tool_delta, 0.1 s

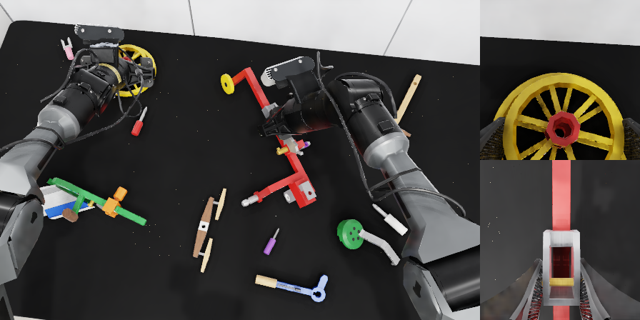R 66 720 354, -40 87 29, 85 23 48, 23. L -228 759 498, 3 71 70, 100 -1 -4, 83. Camera 800, 0 93 36, 100 0 0

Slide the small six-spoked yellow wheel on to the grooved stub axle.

R506497488500500500477 L495521469492500487459
